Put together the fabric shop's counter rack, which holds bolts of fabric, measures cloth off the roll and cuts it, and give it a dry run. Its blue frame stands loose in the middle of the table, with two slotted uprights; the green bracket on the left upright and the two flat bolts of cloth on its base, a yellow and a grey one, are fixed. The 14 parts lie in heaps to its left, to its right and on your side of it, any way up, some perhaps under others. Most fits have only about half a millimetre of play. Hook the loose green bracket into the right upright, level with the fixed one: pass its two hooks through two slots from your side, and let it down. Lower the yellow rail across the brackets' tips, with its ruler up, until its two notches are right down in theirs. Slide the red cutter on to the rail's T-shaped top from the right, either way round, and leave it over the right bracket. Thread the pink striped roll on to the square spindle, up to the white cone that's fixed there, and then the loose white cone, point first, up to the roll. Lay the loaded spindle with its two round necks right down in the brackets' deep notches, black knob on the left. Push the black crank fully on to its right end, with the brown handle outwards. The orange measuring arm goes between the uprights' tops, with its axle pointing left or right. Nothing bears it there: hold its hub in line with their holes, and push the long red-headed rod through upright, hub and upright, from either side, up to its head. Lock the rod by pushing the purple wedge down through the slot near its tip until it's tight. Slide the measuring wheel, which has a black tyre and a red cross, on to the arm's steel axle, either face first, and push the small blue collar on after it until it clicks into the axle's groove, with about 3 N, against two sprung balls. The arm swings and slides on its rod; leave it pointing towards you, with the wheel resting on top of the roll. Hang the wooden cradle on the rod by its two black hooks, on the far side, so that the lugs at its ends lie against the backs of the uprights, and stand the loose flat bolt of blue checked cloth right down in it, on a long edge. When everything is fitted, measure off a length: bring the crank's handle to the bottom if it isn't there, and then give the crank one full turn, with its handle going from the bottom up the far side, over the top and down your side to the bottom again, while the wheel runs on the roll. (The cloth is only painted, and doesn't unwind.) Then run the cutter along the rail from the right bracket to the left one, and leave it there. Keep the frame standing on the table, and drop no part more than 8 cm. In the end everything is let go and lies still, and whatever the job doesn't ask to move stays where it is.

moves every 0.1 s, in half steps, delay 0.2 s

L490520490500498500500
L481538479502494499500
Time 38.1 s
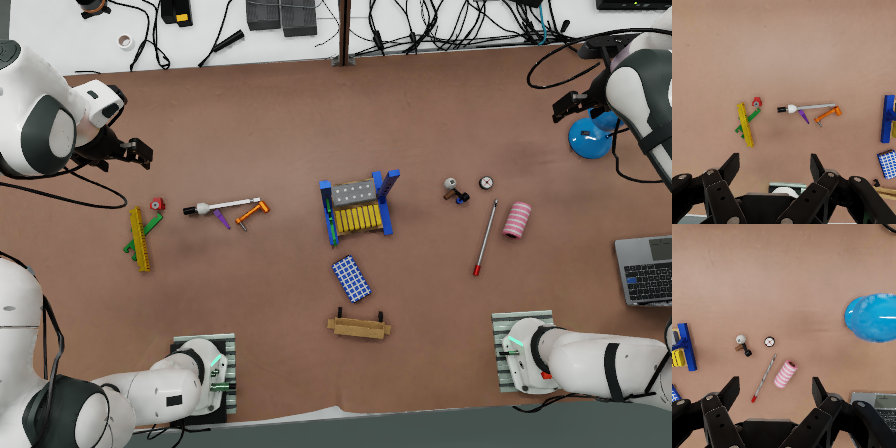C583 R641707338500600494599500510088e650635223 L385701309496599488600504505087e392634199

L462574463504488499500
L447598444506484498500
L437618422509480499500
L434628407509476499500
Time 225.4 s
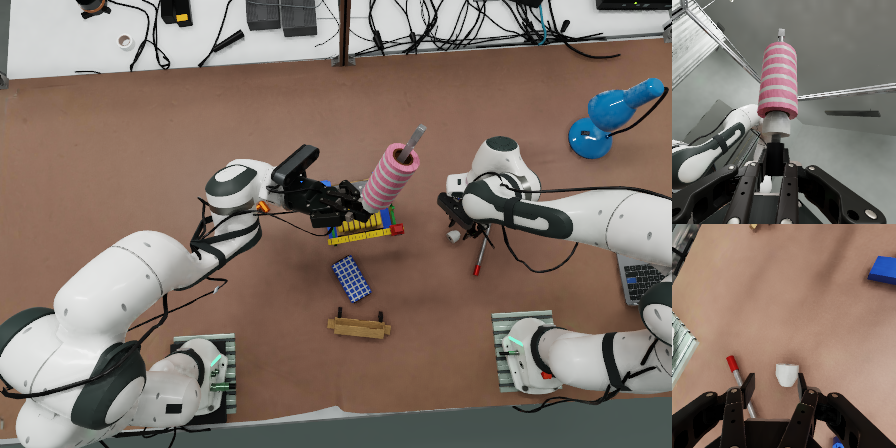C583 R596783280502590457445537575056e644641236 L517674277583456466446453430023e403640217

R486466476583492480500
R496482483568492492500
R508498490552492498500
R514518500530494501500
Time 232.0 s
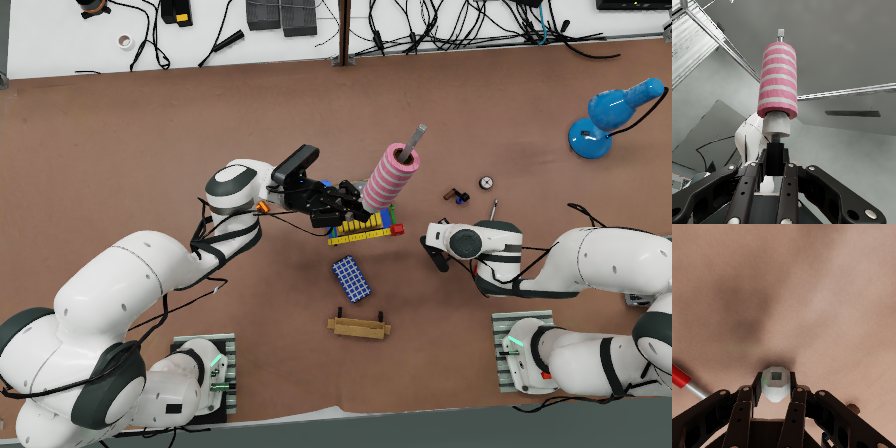C583 R596798279521596515444499583037e638639232 L517674277583456466446453430023e403640217

hold
R497486499
R496470501 L502500499
R493442500497502502490
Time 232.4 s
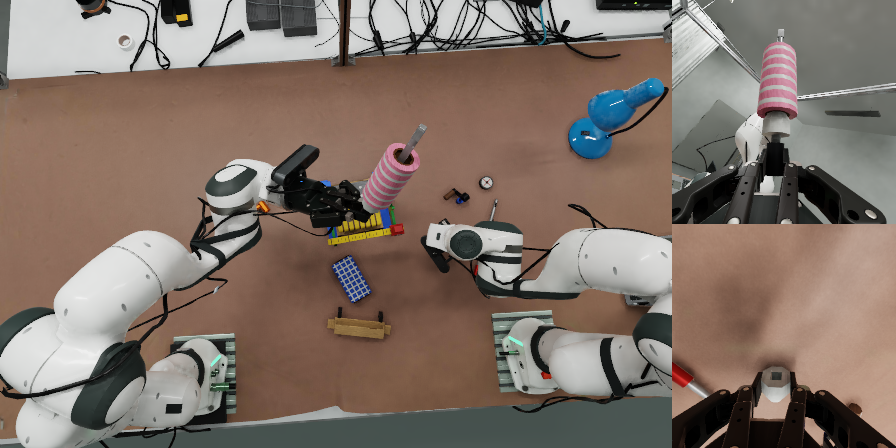C583 R597798278522596515444499583037e638639232 L517674277583456466446453430023e403640217

R494416499
R493388505496504508490
R494370509496508512490
R487348513497514521490
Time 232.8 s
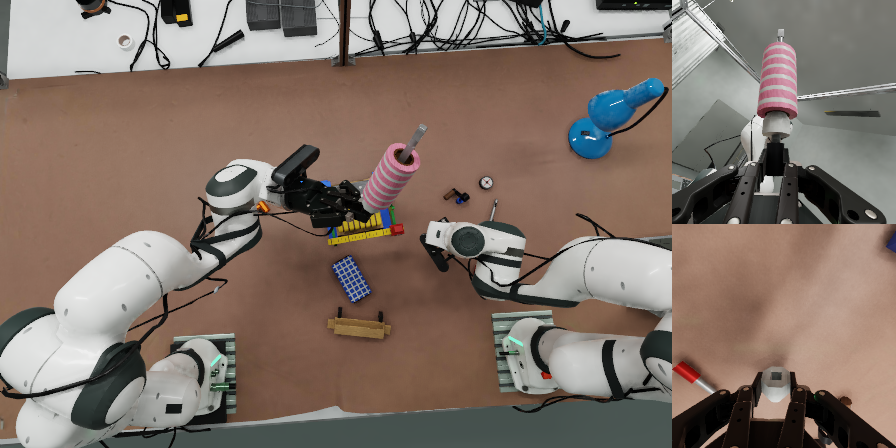C583 R594791278519597513446499584037e638636223 L517674277583456466446453430023e403640217

R481334515496518527490
R469324514496520529490
R459320511494522533490
R447318512490522538490
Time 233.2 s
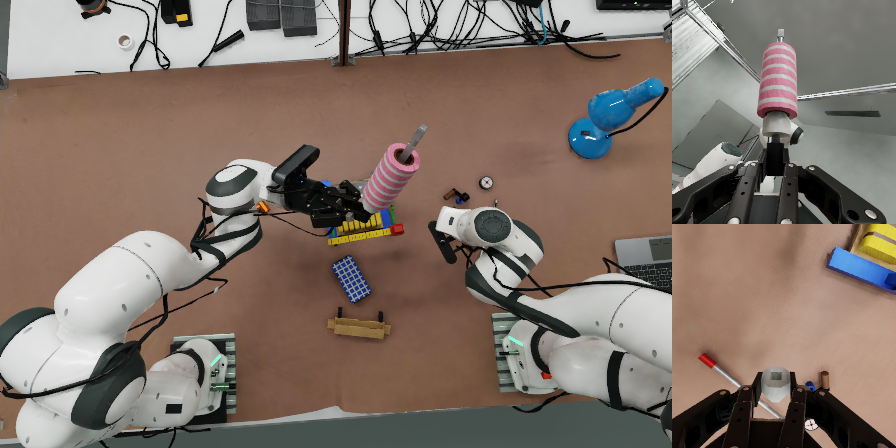C583 R591770281509599510455495589037e640632201 L518674277583456466446453430023e403640217

R439318513487522541490
R435320515486522543490
R432324517484522545490e537502477
R429324517483520546490e536500492
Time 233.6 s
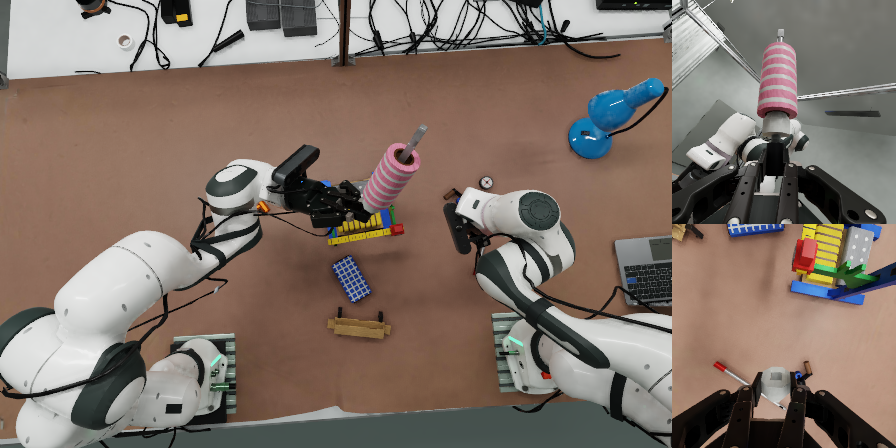C583 R586744283494599510470489595037e646632182 L518674277583456466446453430023e403640217

R428324518484522547490
R426324519482526548490
R424324520482528548490
R424322520482528548490
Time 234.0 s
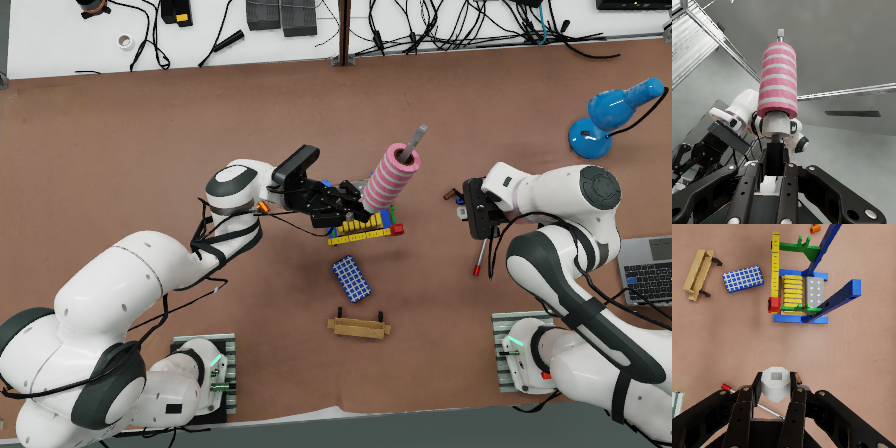C583 R578718286474596508485487598037e651633176 L518674277583456466446453430023e403640217

R425320522482530548490
R425320525482530551490
R423320526482530551490
R424322528481530554490
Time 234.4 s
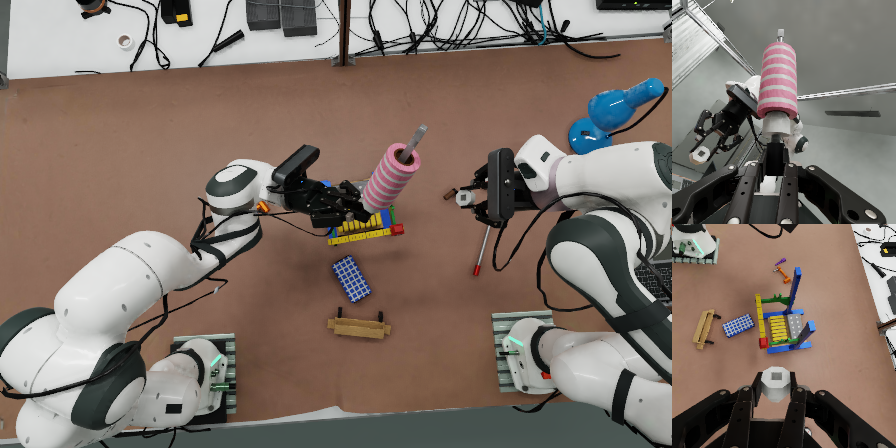C583 R570692289454588510504490599037e653633175 L518674277583456466446453430023e403640217

R424322530481532554490
R422322531481532557490
R421322537482534558490
R420322543483536560490
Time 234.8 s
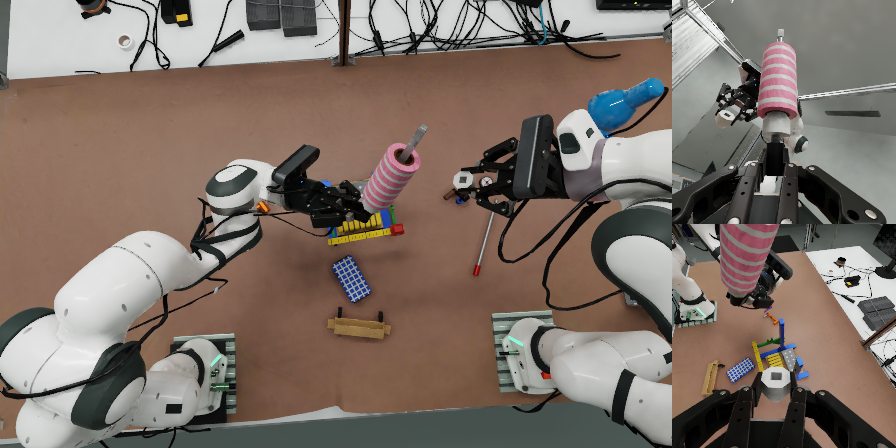C583 R560667292436575515523499597037e654634174 L518674277583456466446453430023e403640217

R420324545483538560490
R416326548482540563490
R412328548481540564490
R415344549481538561490
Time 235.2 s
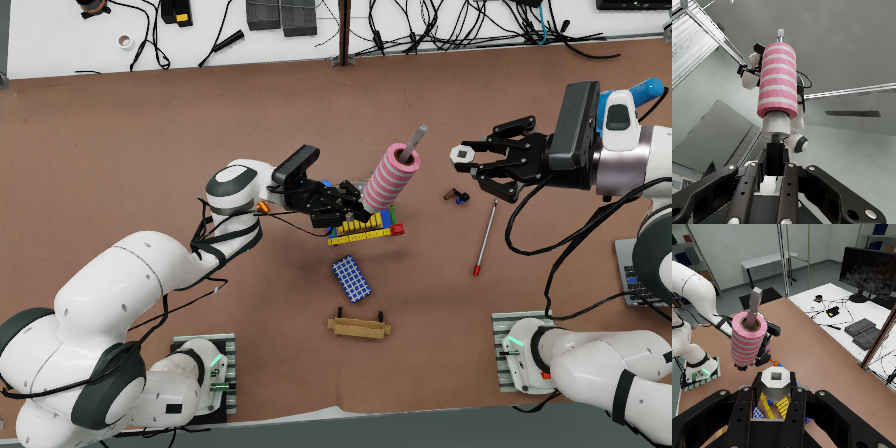C583 R550641295421555526540514591037e654634174 L518674277583456466446453430023e403640217

R420358550484534557490
R427390550485528549490
R436416551486524543490
R448468545487514531490
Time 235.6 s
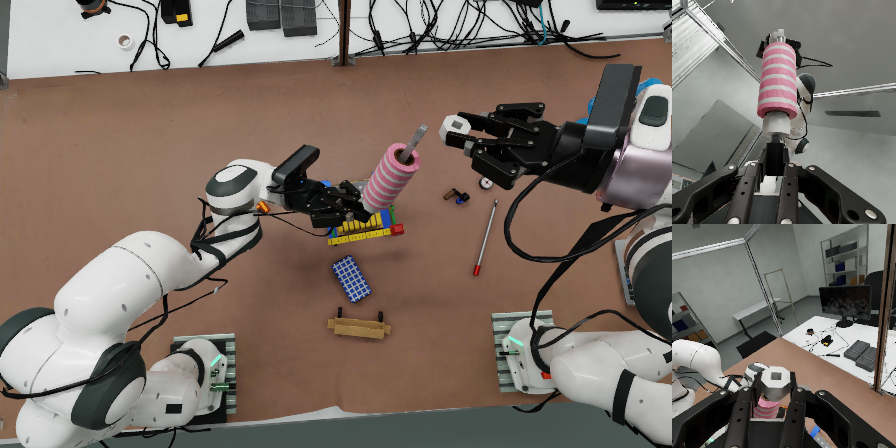C583 R541620297415536540551530581037e652634173 L518674277583456466446453430023e403640217

R459506535489506520490
R473516535492502513490
R483514536494500509490
R488508532496500508490
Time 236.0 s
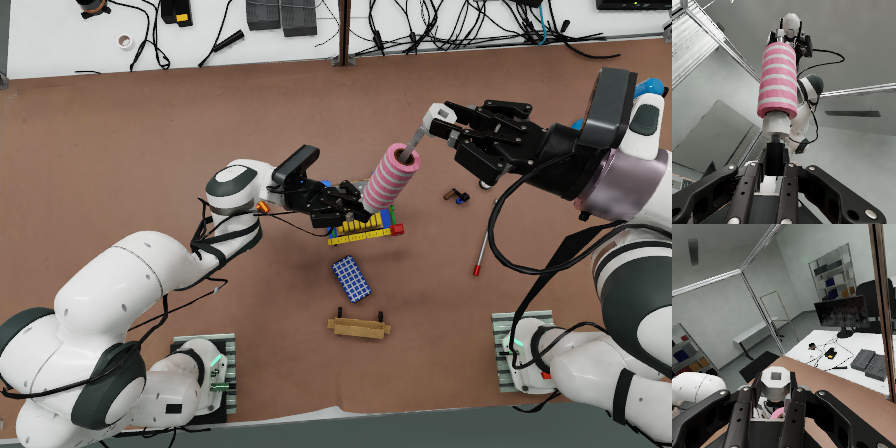C583 R534612298415524547553540575037e650633175 L518674277583456466446453430023e403640217

R490502531495498506490
R489502530496498505490
R489502530496498505490
R490500528
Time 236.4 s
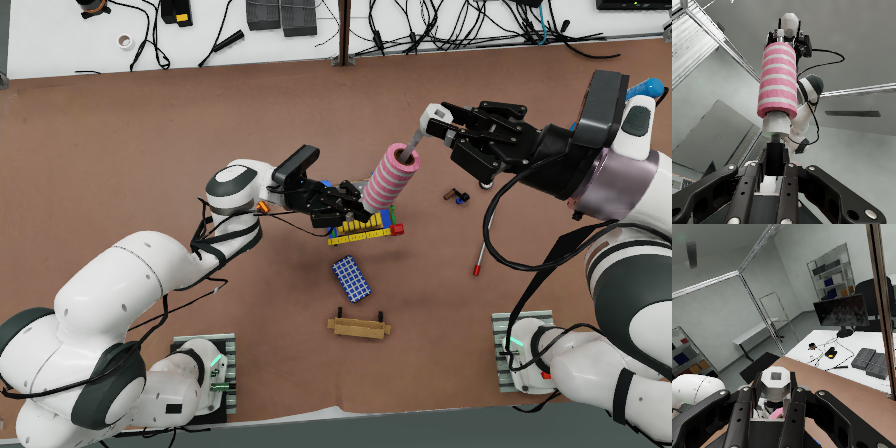C583 R533613298415524548553542573037e650633175 L518674277583456466446453430023e403640217

R490496524
R491490516
R496488508
R500490500
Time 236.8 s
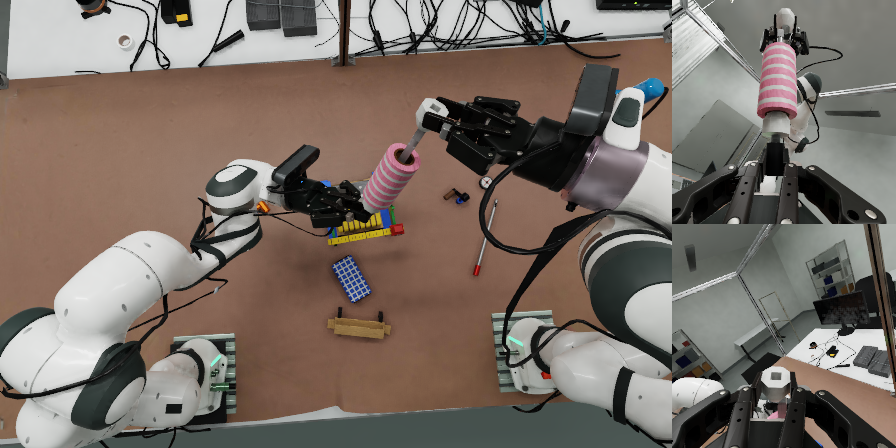C583 R532615301415523547552545572037e649633178 L518674277583456466446453430023e403640217

R502494496
R503500493
R503504493
R503504493
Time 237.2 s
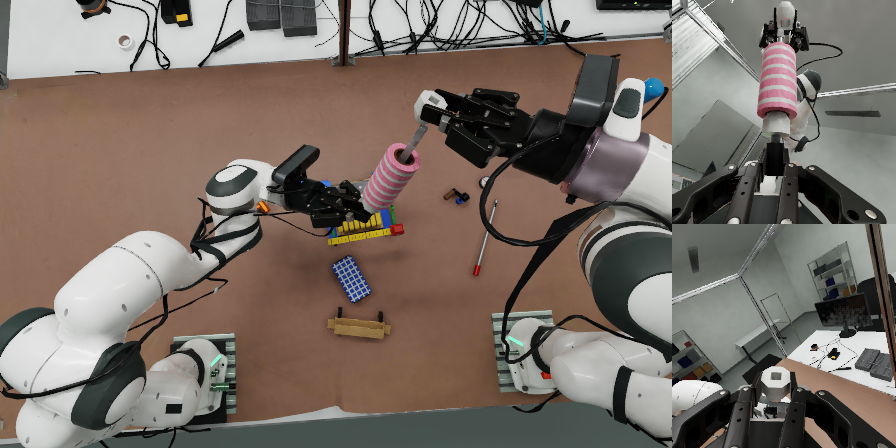C583 R531613303414522547551545573037e649632179 L518674277583456466446453430023e403640217

R503504493
R503504493
R503504493
R503504493
R504504495
R504504495
R505504497
R511508498
R516510499503502501490
R519510499
R518510502
R513506501
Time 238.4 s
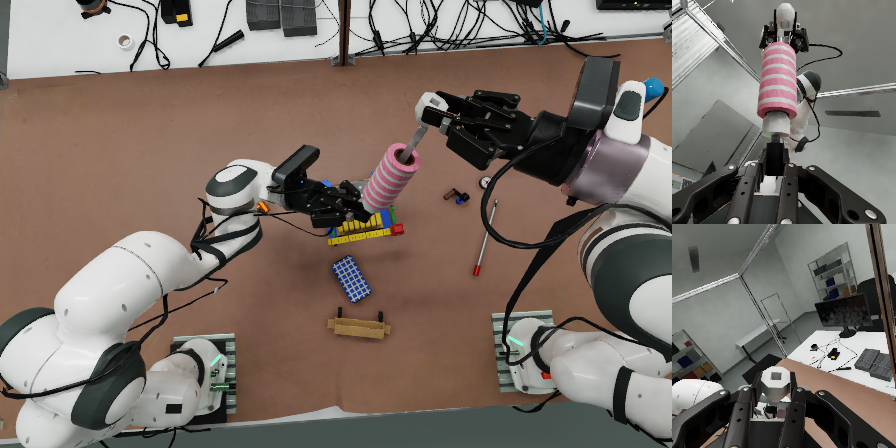C583 R532614302414522547551544573037e649632179 L518674277583456466446453430023e403640217

R508504502
R503502501
hold
hold
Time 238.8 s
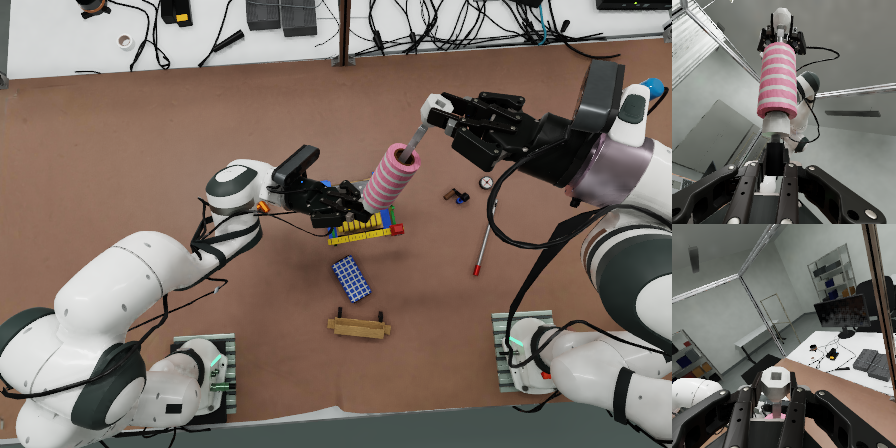C583 R534615302415522547552544574037e650633178 L518674277583456466446453430023e403640217

hold
R501502502
R500506500
R499508498
R498510497
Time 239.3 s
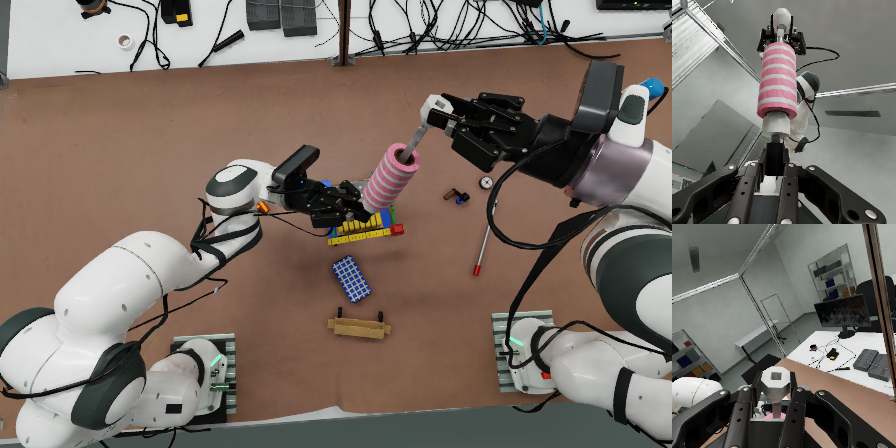C583 R534615302414522547552544574037e650633177 L518674277583456466446453430023e403640217

R499510498
R501508497
R501506497
R501502497
